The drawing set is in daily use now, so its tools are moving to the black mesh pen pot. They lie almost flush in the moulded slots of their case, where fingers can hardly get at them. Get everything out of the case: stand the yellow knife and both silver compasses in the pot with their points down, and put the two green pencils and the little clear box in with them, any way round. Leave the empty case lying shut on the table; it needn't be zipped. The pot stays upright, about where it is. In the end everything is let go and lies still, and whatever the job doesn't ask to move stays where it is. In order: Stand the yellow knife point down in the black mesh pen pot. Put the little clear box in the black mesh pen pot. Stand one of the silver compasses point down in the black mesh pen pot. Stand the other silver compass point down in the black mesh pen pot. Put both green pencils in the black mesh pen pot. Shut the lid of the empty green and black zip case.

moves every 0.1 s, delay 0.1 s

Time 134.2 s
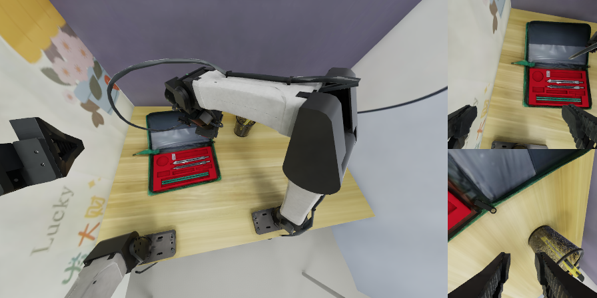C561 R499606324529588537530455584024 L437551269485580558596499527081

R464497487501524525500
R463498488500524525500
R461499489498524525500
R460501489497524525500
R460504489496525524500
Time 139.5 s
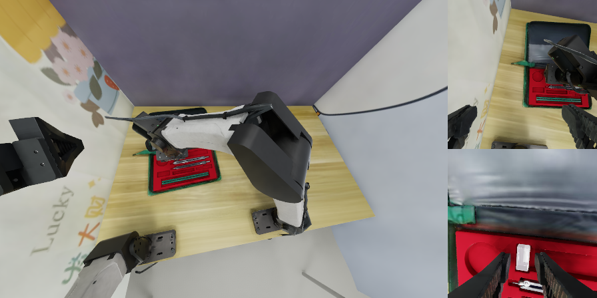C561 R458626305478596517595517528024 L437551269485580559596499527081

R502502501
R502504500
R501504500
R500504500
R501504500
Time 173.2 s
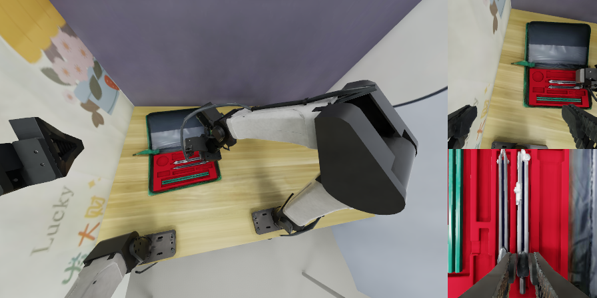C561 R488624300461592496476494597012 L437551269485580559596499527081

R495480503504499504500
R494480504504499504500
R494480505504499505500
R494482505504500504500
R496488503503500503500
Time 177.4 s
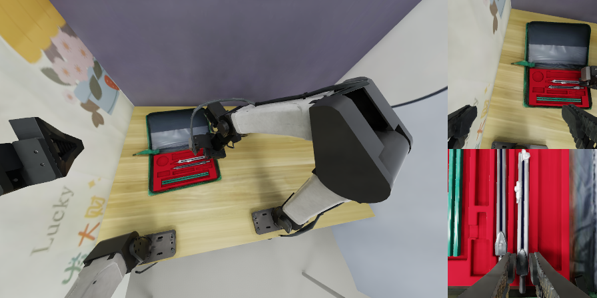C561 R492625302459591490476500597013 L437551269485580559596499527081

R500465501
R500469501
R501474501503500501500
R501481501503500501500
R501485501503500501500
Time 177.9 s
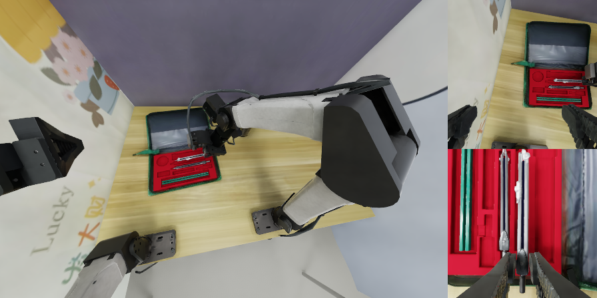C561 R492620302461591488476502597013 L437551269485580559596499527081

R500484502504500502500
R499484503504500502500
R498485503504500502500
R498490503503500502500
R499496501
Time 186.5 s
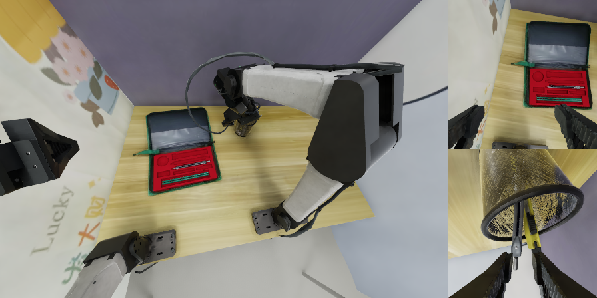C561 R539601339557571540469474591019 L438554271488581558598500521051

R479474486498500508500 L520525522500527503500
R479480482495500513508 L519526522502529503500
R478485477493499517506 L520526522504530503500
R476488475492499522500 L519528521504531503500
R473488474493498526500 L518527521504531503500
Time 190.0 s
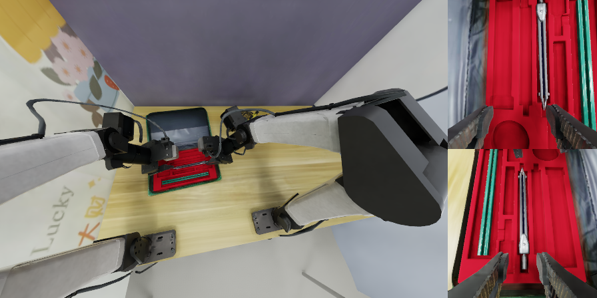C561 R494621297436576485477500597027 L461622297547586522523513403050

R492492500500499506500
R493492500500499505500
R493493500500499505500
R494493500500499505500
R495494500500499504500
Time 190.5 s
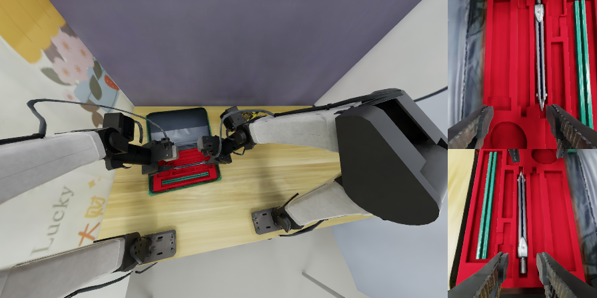C561 R493620297434574485477499597027 L461622296547586521523512403050

R496496500
R498497500
R499498500
hold
hold
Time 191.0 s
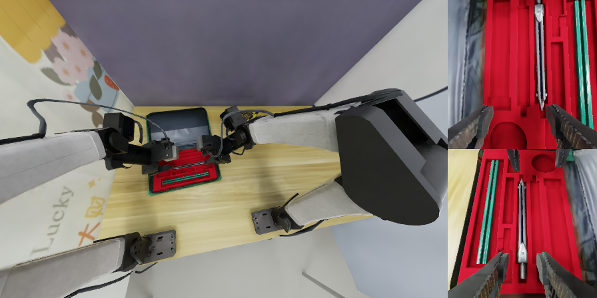C561 R492619297433572485477499597027 L461622296547586521523512403050

hold
R502499501 L503500500
R503499501 L506500500500498500500
R505499502 L509500500
R506499501501499500500 L509499501500497501500
R508499501 L505497504502497501500
R510499502501498500500 L500496506503497502500
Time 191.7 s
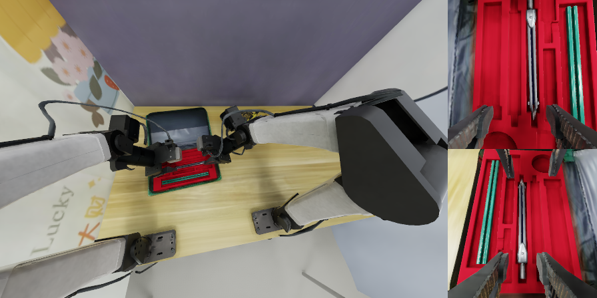C561 R493619297432572485476498597027 L465623295548586518523508403050

R510499502 L498495506503497502500
R507499501 L497495506503497502500
R504499500 L497495505503498502500
R503499500 L497495505503498502500
R503499501 L498496504503499502500
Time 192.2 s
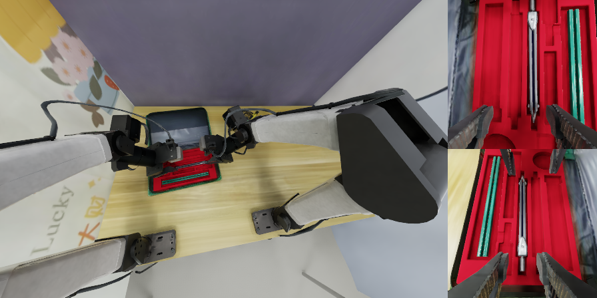C561 R494619297433572484475498597027 L464623295547586520524509403050

R503499501 L499498503
R502499501
R501498501
R500498501
R500498502
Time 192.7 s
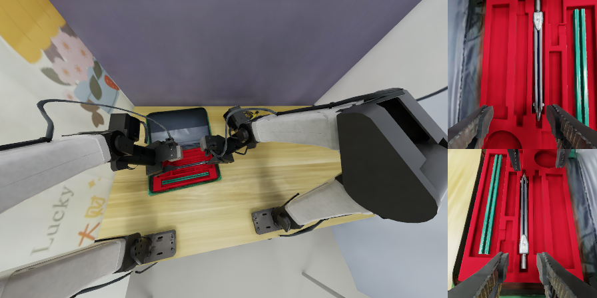C561 R495620297433572483474499597027 L464622296546586522525511404050

R499498502
R499498502
R499498502
R499498502
R499498502
R499498501
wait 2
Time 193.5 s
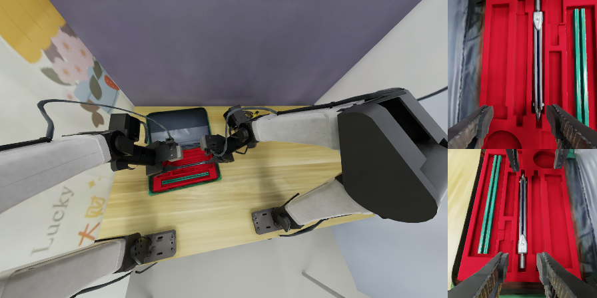C561 R495619297433572484475498597027 L464622296546586522525511404050

hold
R497499499 L496502501
R494499499500501500500 L492504502500502500500
R494499499 L492504503
R493499499500502500500 L491505503
R491499498 L491505504
R492500499 L493503505
R495502499 L495503505
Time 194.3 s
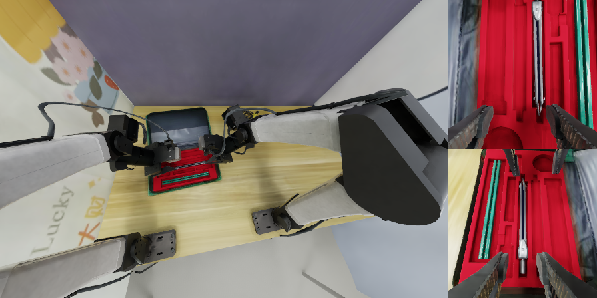C561 R492618297432572484476499597027 L462624296546587521523511403050

R498503501 L497503505
R499503501 L498504505
R500503500 L498506504
R500503500 L498506503
R500503500 L498506502
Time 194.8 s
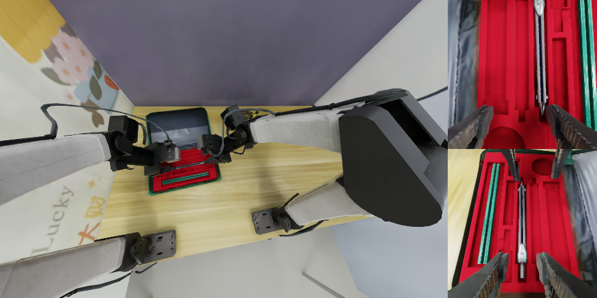C561 R492618297432571484476499597027 L461625297545586521522512403050

R501503499 L498505501
R502503499 L498504500
R502503499 L499504499
R502503498 L499503499
R501502498 L499503499
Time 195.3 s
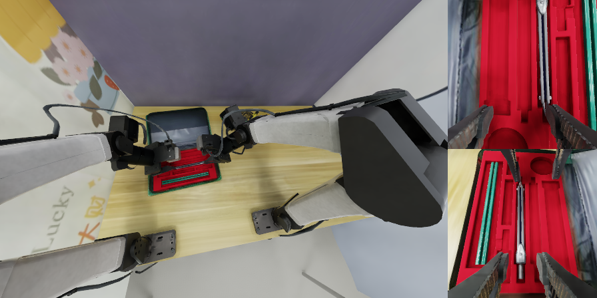C561 R492619297432572485477498597027 L461626297545586522522513403050

L499503499
hold
hold
hold
hold
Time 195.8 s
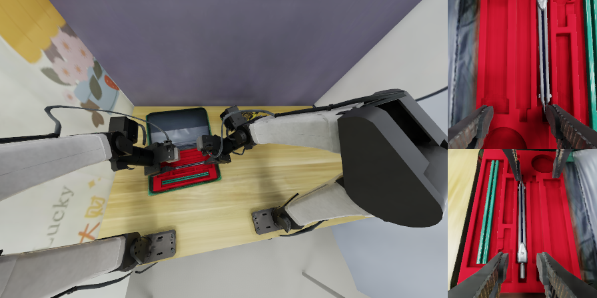C561 R492619297433572485477498597027 L461626297546586521523511403050

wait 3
L500501500
L500503500
L500504500
L500505499
L500504499
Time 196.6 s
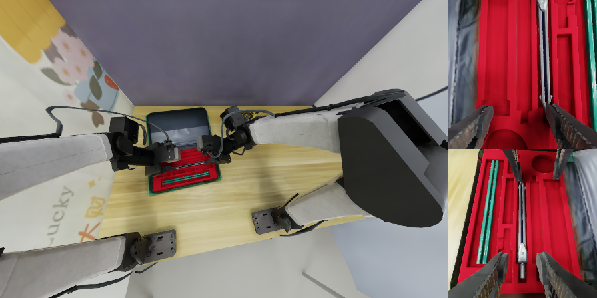C561 R492619297433572485477498597027 L461627297547586521523511403050

L500504499
L500505499
L500506499
L500506499
L500506499
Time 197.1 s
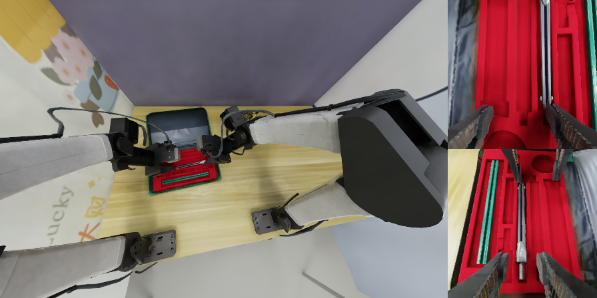C561 R492619297433572485477498597027 L461627297547586521523512403050

L500505499
L500505499
L500505499
L500505499
L499504499
L500505499
R496505498 L500505499
R491509496 L499505499
R492513497 L500505499
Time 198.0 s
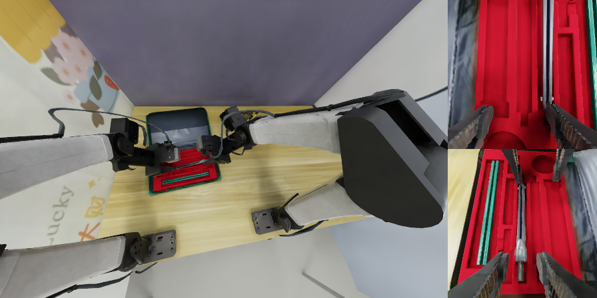C561 R491619296432572485476498597027 L461628297547585521523512403050

R495516500 L500505499
R499517503 L500505499
R501518502499502498500 L500505499
R501514502499502498494 L499505499
R501511502499501498494 L499505499
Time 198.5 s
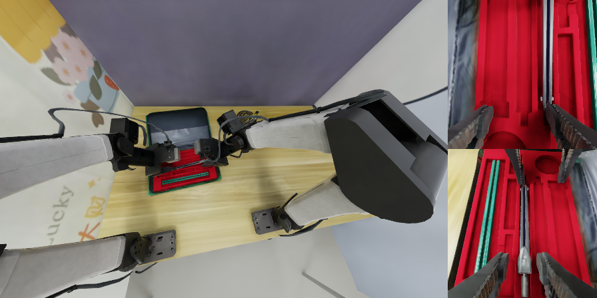C561 R490622295431571486477497597024 L461628297548585521523511403050

R501509502499501498488 L500505499
R501509502499501498488 L500505499
R501509501499501498490 L500505499
R501509501499501498492 L499505499
R501509501499501498495 L499505499
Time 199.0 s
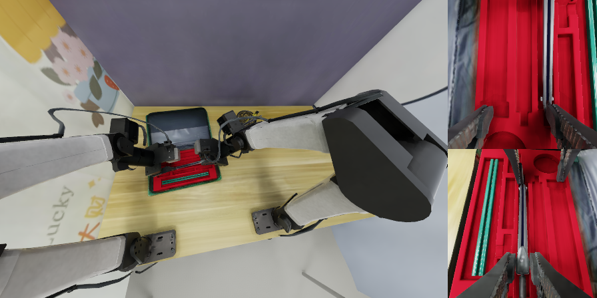C561 R490622295431571486477497597013 L461628297548585521523511403050

R501508501499500498495 L499505499
R501507501499500498504 L499497499
R501507501 L499490499
R501503501 L498481499
R501499501 L497472500
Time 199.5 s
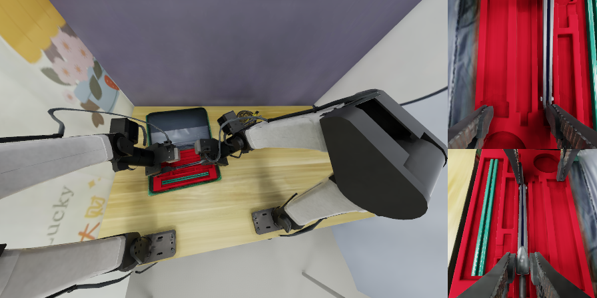C561 R490622295431571485477498597013 L461626297548585520523510403050

R501492501 L491465500
R501485501 L485462499
R501478501 L477465496
R500471502 L474468492
R499474502 L483476492
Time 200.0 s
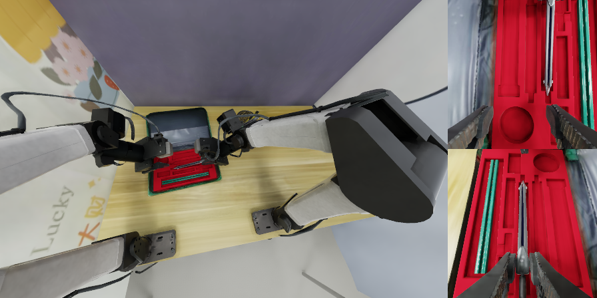C561 R490619295433572485477500597013 L453616297546586522525512404050

R498481502 L493483493
R499489501 L502487495500503500500
R499491501 L502488498
R498490502 L501488501
R498490503 L500488502
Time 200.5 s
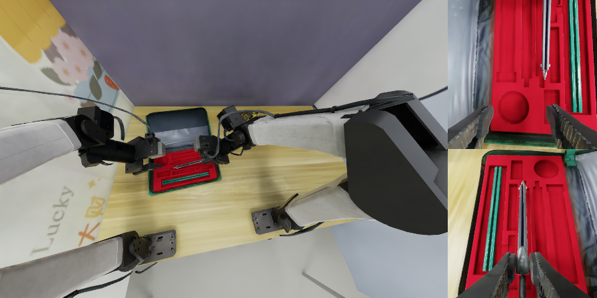C561 R490617295433573484477501597013 L452615295547586520523510403050

R498490504 L500489502
R498492504 L501493501
R499496502 L501497500
hold
hold
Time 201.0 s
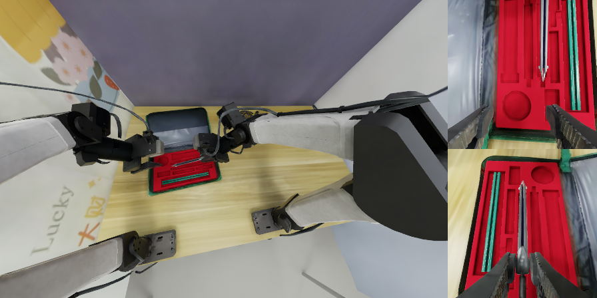C561 R490615296433572485477499597013 L452612295546586521523511403050

hold
hold
R506484504503499494500 L500491501498493501500
R511468509506498489500 L499482502496485502500
R517458514510496484500 L498474502495479503500
R523460514511495480500 L497473501493475505500
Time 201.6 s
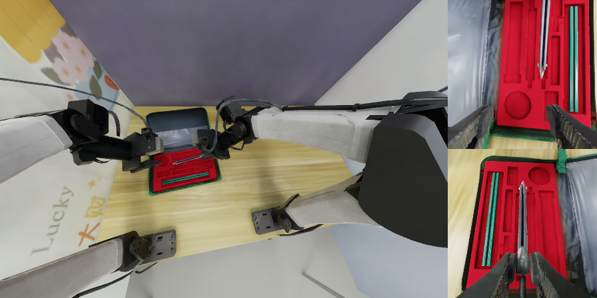C561 R490603301438578492475490596013 L453606297544586526534511406050

R532474509508494475500 L495476498490473505500
R538484507506495471500 L493478497488471505500
R541487508506494470500 L491479497488470506500
R542488510507494470500 L491478498489470506500
R542491513507494469500 L491478497489470506500
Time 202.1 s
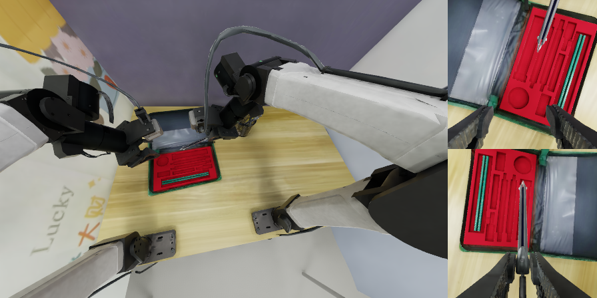C561 R499589308460592504465481592013 L453594297533590528559504420050

R543492515507495469500 L490477497490469506500
R544492517507495469500 L490477498492469506500
R544491518507495469500 L490477498493468505500
R545491519507495469500 L490477498496468504500
R546490521508495469500 L489477499498468503500
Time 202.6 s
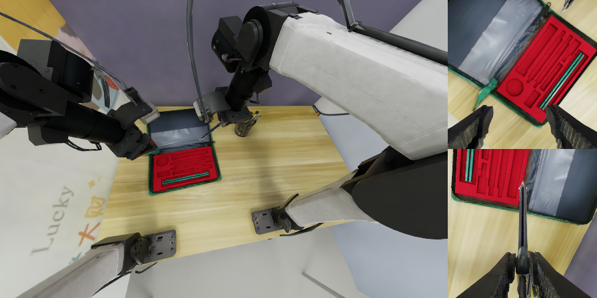C561 R509581315485598517455479587013 L453585297523593530580499440050

R547491522508495469500 L489477499500468502500
R546490524508495469500 L489476501502468502500
R546490525509495469500 L489475502503468502500
R545490527509495470500 L489475503503468502500
R546492528509495470500 L489474504504468502500
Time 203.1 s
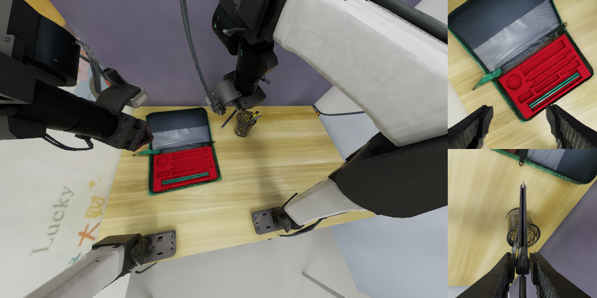C561 R523573325515593533443481580013 L452574296512592537596498473050

R546492530509495470500 L488474504504468502500
R544498531508495472500 L488475504504470502500
R539503531507495476500 L487476503504473502500
R534507529506496479500 L488481504503476503500
R525509522504497484500 L488489504502481503500
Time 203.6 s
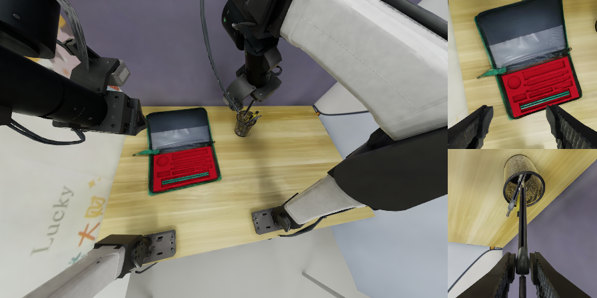C561 R536572334535583544436487575013 L452563296503590543600496500050

R516506515503498489500 L489491505501485504500
R509504510502499492500 L489491505501487504500
R507504506501500494500 L490488507501489504500
R507505504500501494500 L491489506502490504500
R507506503499501495500 L491491506501491504500
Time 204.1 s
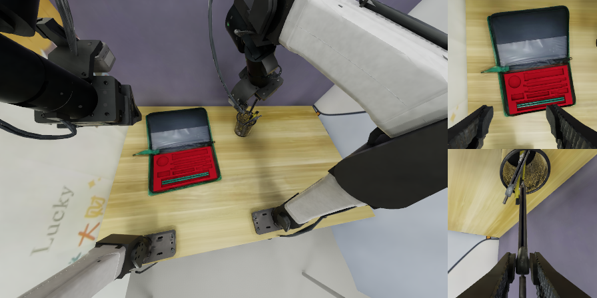C561 R538572337538580547434488574013 L451558295500590544599495510050

R507506502499501495500 L491494506501492505500
R506507502499501496500 L491493507501492505500
R505506502499500497500 L491493507501492505500
R502504502 L491495507501493505500
R501503502 L491498507501494505500
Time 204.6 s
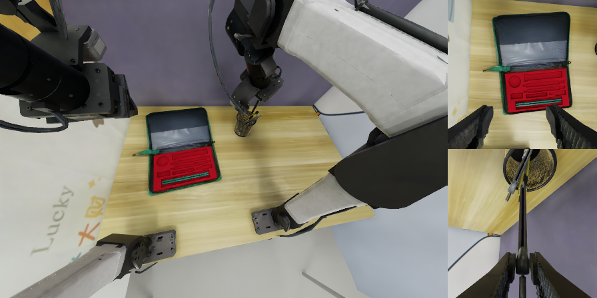C561 R540573337541579547434490574013 L451555295498590544599495514050

R500503501 L491501507501495505500
R499502500 L492501507501496505500
L492501508501496505500
L492501508501496505500
L493500508502497504500
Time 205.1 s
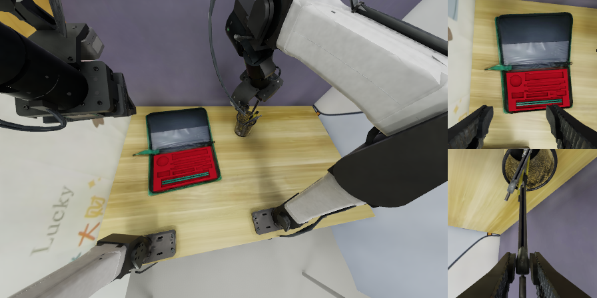C561 R540573338541578547433490574013 L450556295495590542598498517050

L495499506502498503500
L497498505503499502500
L499498503
L500499502
hold
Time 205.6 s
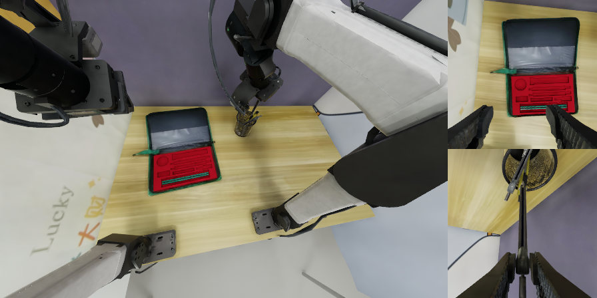C561 R540573338541578547433490574013 L449555297492589544598500519050

hold
hold
hold
L500501498
hold
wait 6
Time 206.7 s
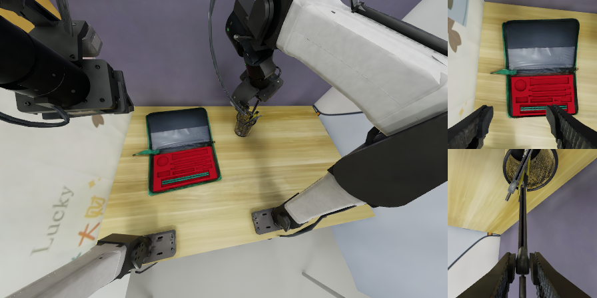C561 R540573338541578547433491574013 L449555297492589545598500519050

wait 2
R496508497
R492515495
R492524494
R491525495
R494526498504501502500
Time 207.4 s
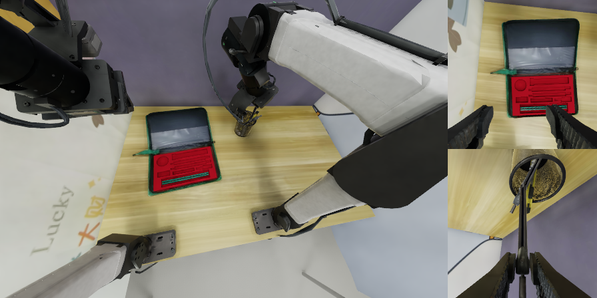C561 R538584334543580542433497574013 L449555297492589545598500519050

R497525500506502503500
R497512503507502503500
R498509505508501503500
R497508506508500503500
R498510504507500503500
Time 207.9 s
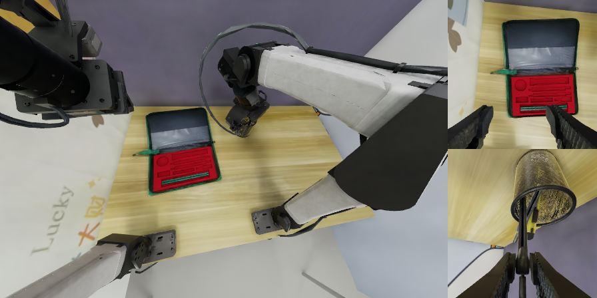C561 R538593334543580542434497575013 L449555297492589545598500519050

R498507505506500502500
R497503507506500503500
R497502506506500502500
R498503505505500502500
R499502504504500501500
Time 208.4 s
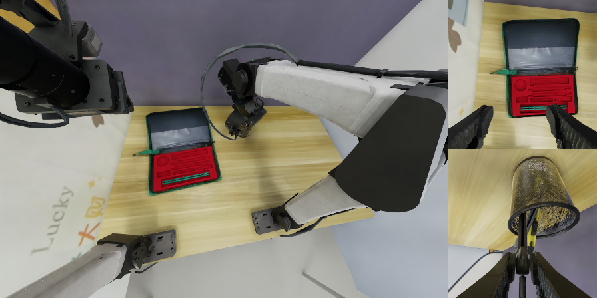C561 R538599334542580544434494575013 L449555297492589545598500519050

R499501504504500501500
R499502504504500501500
R499505504503500501500
R499504503503500501500
R499501504503501501514
